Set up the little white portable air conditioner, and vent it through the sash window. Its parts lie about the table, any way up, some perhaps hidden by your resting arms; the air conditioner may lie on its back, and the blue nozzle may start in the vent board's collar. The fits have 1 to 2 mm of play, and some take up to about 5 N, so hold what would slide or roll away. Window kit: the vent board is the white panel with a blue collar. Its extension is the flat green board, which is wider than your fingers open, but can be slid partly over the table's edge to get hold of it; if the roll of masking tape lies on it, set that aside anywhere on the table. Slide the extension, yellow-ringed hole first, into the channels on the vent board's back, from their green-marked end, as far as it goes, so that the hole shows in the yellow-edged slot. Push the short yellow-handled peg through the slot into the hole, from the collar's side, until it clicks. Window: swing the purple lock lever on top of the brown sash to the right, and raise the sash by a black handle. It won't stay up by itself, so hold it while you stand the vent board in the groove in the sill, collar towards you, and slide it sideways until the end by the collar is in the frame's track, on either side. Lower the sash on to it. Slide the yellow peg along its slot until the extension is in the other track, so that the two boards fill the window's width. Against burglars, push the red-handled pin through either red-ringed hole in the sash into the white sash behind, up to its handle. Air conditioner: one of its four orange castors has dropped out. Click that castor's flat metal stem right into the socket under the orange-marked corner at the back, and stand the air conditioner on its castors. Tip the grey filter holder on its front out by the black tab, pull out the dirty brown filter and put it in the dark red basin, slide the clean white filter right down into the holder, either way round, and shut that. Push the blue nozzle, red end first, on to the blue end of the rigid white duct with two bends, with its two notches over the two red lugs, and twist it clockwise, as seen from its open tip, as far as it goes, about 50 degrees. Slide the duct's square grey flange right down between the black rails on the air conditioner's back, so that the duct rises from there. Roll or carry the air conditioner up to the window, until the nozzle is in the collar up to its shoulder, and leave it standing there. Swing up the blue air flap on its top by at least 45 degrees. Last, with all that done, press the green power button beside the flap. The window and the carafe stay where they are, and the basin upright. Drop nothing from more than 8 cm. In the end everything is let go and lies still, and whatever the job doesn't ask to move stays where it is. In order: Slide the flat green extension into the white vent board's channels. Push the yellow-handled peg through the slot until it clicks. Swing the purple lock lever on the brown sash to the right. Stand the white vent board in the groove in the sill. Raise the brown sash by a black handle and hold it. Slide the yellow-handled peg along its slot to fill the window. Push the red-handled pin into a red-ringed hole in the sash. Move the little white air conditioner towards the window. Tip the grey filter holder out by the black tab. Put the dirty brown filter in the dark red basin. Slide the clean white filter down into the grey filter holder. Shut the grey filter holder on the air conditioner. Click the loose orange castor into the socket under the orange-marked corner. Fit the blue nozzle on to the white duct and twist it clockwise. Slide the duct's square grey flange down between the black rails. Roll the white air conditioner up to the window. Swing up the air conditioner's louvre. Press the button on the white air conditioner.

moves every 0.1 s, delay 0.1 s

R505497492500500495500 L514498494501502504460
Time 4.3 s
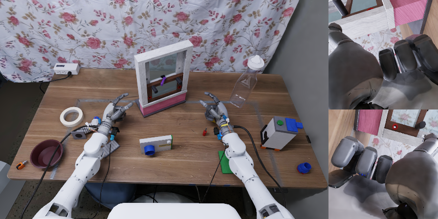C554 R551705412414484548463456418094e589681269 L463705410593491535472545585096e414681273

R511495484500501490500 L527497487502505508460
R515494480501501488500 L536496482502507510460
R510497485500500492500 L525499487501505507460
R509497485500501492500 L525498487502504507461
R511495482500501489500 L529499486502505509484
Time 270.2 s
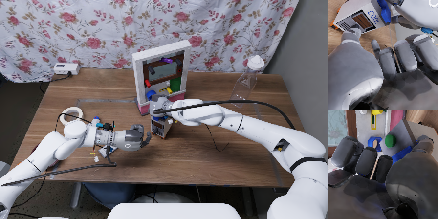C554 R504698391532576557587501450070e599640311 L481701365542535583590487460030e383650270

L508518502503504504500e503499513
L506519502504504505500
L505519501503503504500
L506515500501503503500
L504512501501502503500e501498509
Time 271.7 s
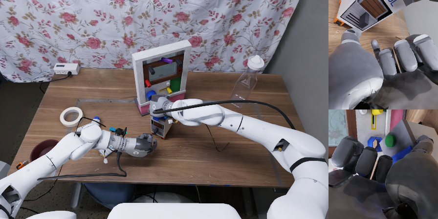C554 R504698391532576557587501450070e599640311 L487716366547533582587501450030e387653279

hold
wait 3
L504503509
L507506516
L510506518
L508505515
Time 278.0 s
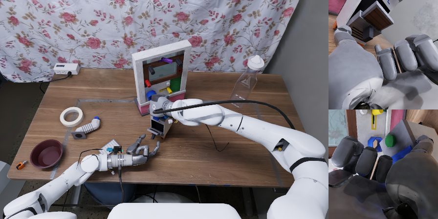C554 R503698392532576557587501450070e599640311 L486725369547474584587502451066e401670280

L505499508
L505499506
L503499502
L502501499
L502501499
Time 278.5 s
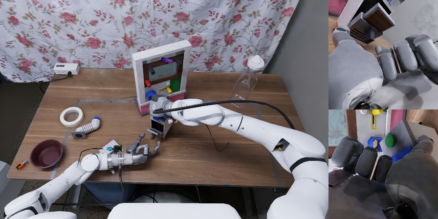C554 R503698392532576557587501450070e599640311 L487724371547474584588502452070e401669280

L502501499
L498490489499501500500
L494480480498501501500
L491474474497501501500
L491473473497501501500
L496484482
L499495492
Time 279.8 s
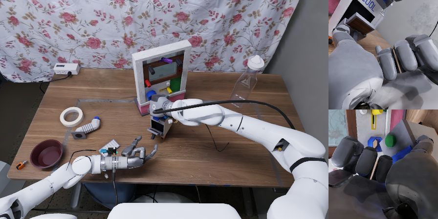C554 R503698392532576557587501450070e599640311 L484714363549479585587501450070e390660273

L506495515
L505496512501500499500
L503497508
L503498506
L504498505
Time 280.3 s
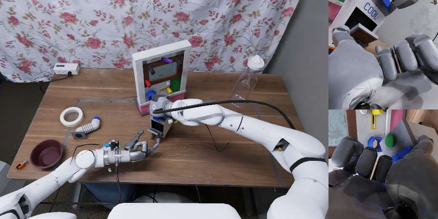C554 R503698392532576557587501450070e599640311 L486712368548477585587501451070e392662277

L504498506
L504498507
L504499506
L503499503
hold
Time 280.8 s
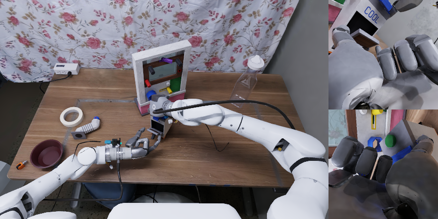C554 R503698392532576557587501450070e599640311 L488711371548476584587500451070e393663278

hold
hold
L501501500500501500460
L501500500500501500460
L499500502500499500460
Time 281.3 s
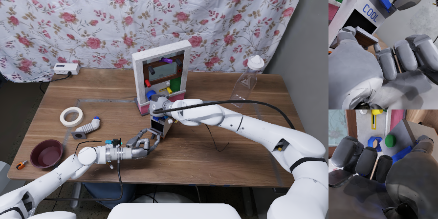C554 R503698392532576557587501450070e599640311 L488712371549477584586500450050e394663279

L499499501501500500460
L499500500501500500460
hold
hold
hold
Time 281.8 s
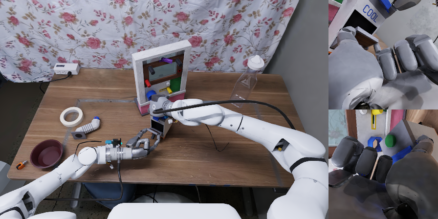C554 R503698392532576557587501450070e599640311 L488712371549476584586501450050e393662278

hold
L496491496
L493482491
L492476488
L492475487
L491473486
L491471484
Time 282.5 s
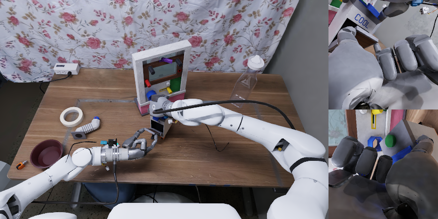C554 R503698391531576557587501450070e599640311 L485703366548476584587501450048e387655275

L482478495498496501460
L474490504495493501500
L477497506495494501500
L500500500500500500500
L500500500500500500500
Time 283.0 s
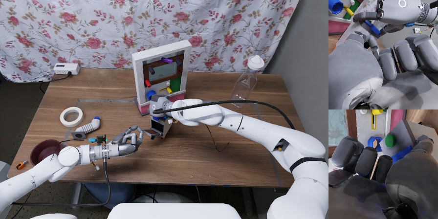C554 R503698392532576557587501450070e599640311 L475696368541480589591500458000e381644271

hold
L497500499
L502500497
L503500497
L498502490
L495503485
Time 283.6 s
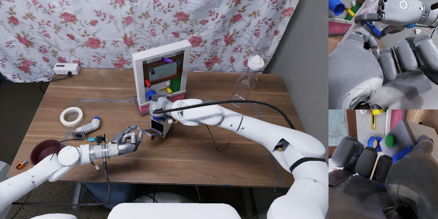C554 R503698392532576557587501450070e599640311 L474695368540480589591499459000e380644271

L493505485
L497504489
L498503490
L498503490
L497504490
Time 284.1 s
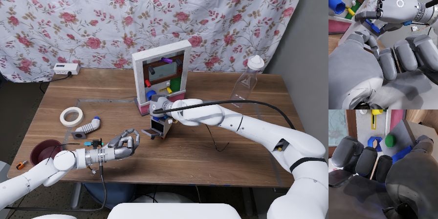C554 R503698392532576557587501450070e599640311 L471696364540480589591499459000e379642269

L497504490
L497504490e499501492
L497504490e500502491
L498503493
L500502496
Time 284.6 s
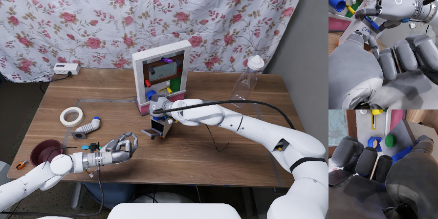C554 R503698392532576557587501450070e599640311 L469697361540480589591499459000e379641266

L501500498
L502500498
L502500498
L501500498
hold
L505502495496502502540
L509504491493503504540
L511504490492504505540
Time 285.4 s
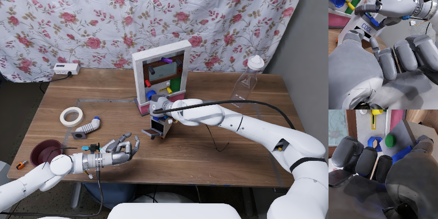C554 R503698392532576557587501450070e599640311 L470698359542484589590499457026e378640266

L511504489491504505536
L507501494495502504525
L506501494496502503509
L506502494495502503500
L506501495495502503500
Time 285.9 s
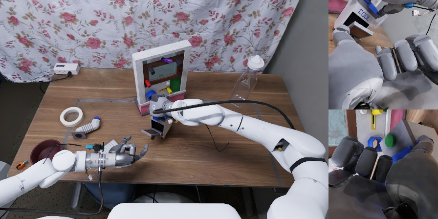C554 R503698392532576557587501450070e599640311 L474700355547498588588500453070e377635266

L504500498497501502500e500500497
L503500498497501502500e500501496
L504501496496501502500
L505502495496502503500
L505501495496502503500
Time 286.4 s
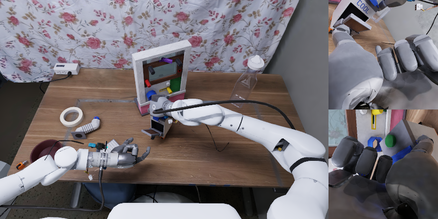C554 R503698392532576557587501450070e599640311 L477701352549506587587500451070e377634266

L503500498498501502500
L502498500
hold
Le501503498
L499499502e501503498
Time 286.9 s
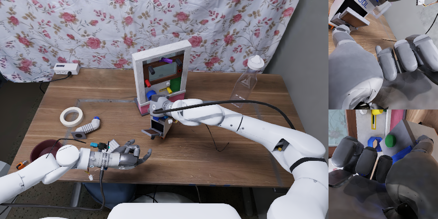C554 R503698392532576557587501450070e599640311 L478701351550510586586501449070e377633266

hold
hold
hold
hold
hold
hold
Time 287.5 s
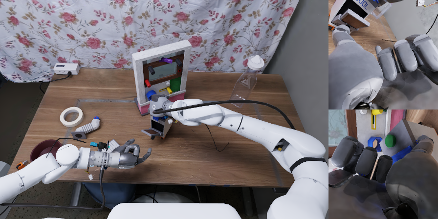C554 R503698392532576557587501450070e599640311 L478701352550510586586501449070e377634266

hold
L499504504500502496500
L498506508500503494500
L497507511500502494500
L498503508501501497500
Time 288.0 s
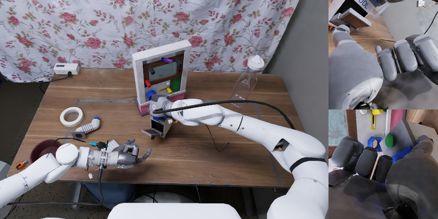C554 R503698392532576557587501450070e599640311 L477703353553507584585497447070e378639266

L499502507501501497500
L499503506501502496500
L499505507500501496500
L498504507500501496500
L499502506500501496500
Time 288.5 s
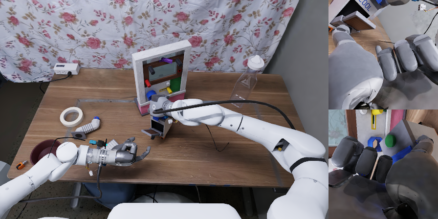C554 R503698392532576557587501450070e599640311 L477705356556504583583492444070e381647267

L499502505
L500500502
hold
hold
L507498509
L513498516501501499500
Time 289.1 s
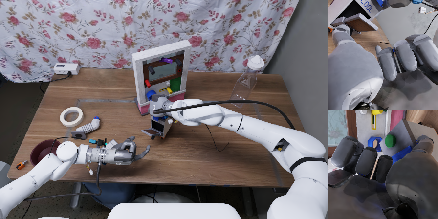C554 R503698392532576557587501450070e599640311 L477706358556502583582490444070e383650268

L514497519
L509498513
L507498511e501497513
L506500509e501496514
L505500509
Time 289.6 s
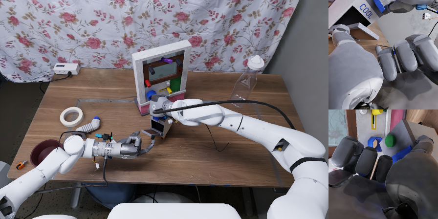C554 R503698392532576557587501450070e599640311 L482705364557501582582489443070e386654273

L505500508
L505500506
L504500505
L504500506e500495510
L505500506e500494512
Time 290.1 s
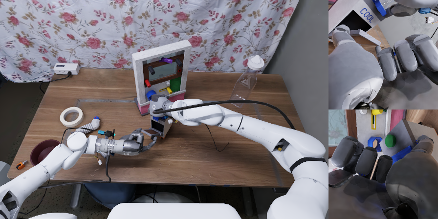C554 R503698392532576557587501450070e599640311 L484705367557501582582489443070e387654276

L502500504
hold
hold
hold
L500500500501500500460
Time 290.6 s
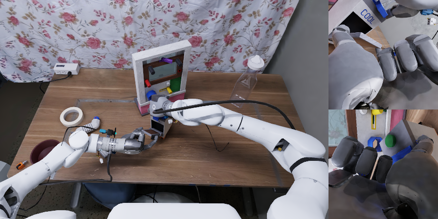C554 R503698392532576557587501450070e599640311 L485705368557501582582490443070e387653279

L500500500501500500460
L500501500500500501460
L500501500500500501460
L500500500500500500460
hold
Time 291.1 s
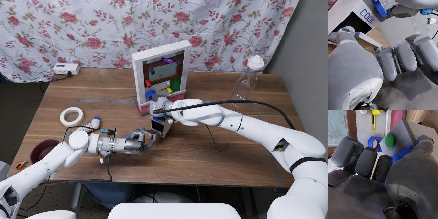C554 R503698392532576557587501450070e599640311 L485705368557501582582490443052e387653278

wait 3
L502499499501497504490
L504499497502494507490
L503496493502494508490
L502493492502495507490
L499488491502498504490
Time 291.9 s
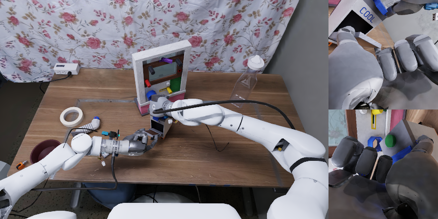C554 R503698391531576557587501450070e599640311 L486705367551504586586499449052e384648276

L497485491
L495485491
L495485490
L498490493
L501495496
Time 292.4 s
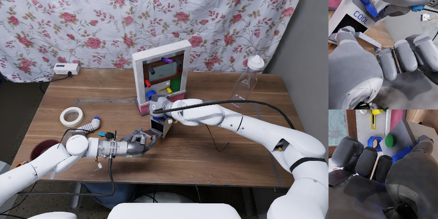C554 R503698391531576557587501450070e599640311 L484699363550504587587502450052e380641273

L502498499
L501499499
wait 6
L494496503500496493490
L489493506501491486490
L484497506501489484490
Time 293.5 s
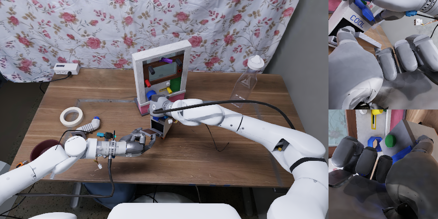C554 R503698392532576557587501450070e599640311 L483696364547499588588496453052e380641272

L485501503499490484490
L484501503499489484490
L485500504500489484490
L486500503500490483490e511528486
L486499504500489483490e513530486
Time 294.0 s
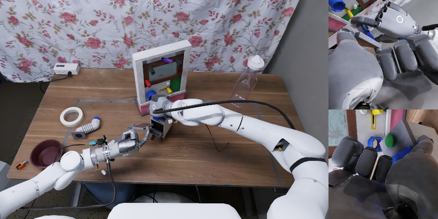C554 R503698392532576557587501450070e599640311 L476692367527486595591470470052e382649268

L485498505501489483490
L485497506501489483490
L485497507500489484490
L486497506500489484490
L487496505501489483490
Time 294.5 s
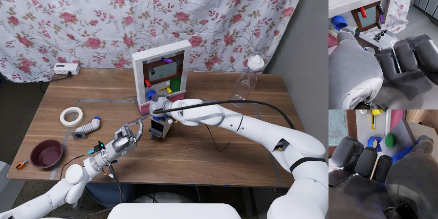C554 R503698392532576557587501450070e599640311 L468689371504480598582444486052e389662262

L487496505501489483490
L487496506501490483490
L487496506501490483490
L487496505501490484490e528525487
L487497504500490484490e530524484
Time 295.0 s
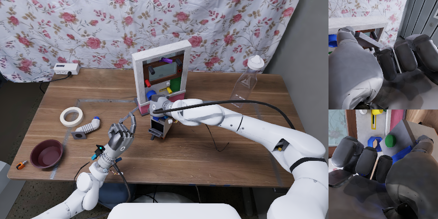C554 R503698392532576557587501450070e599640311 L461685374479480596563423498052e399673259

L481497503499489483490
L478497502498489483490
L477498500498490483490
L476498498497490483490e523513478
L475498496496490483490e523511473
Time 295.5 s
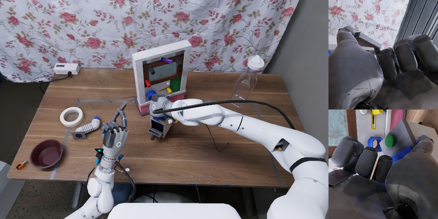C554 R503698392532576557587501450070e599640311 L450684376458492590538408510052e410681253

L469500494496490482490
L468500494496490483490
L472499494496491483490e516504478
L472499494495491483490e519505476
L468500494495490483490
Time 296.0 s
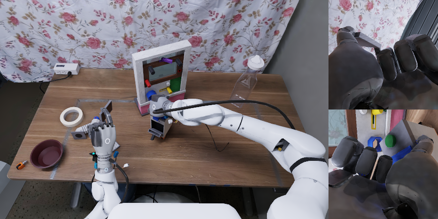C554 R503698392532576557587501450070e599640311 L436683374445514582506402521052e418684243

L468499494496490483490
L470498494496491483490
L470498494496491483490e518503484
L470497495496491483490e522504485
L468499494496490482490
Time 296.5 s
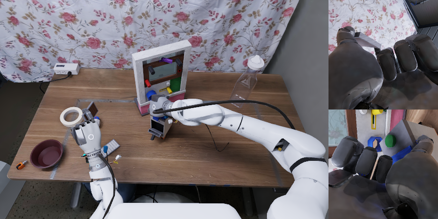C554 R503698392532576557587501450070e599640311 L421684372440539570473408528052e424685236

L468497494496490483490
L470497495496490483490
L470495496496490484490
L470495497497491483490e516504504
L470493497497491483490e516505507
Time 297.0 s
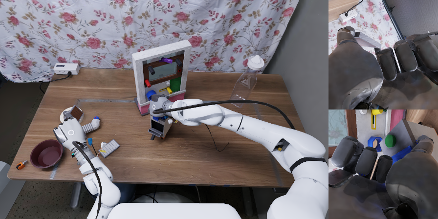C554 R503698392532576557587501450070e599640311 L405685369445563555442424529052e430687235

L468495496497490483490
L468493497497490484490
L469496496497490484490
L469497495498490484490
L472508491498491485490
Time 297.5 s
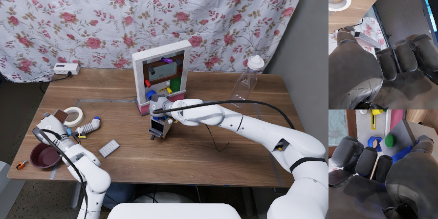C554 R503698392532576557587501450070e599640311 L391686366459582540418447523052e435689240

L475515487498492486490
L482517489498494489490
L484518488498495491490
L485524486498495490490
L484529482498494489490
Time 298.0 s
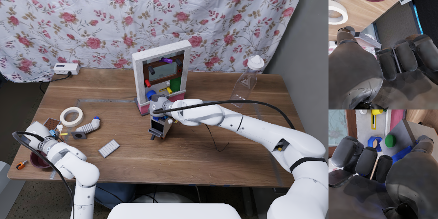C554 R503698392532576557587501450070e599640311 L381694361473591533407467515052e436690244

L489519487498496493490
L489519487498496493490
L487525486498495491490
L485529483497494490490
L489520487498496493490
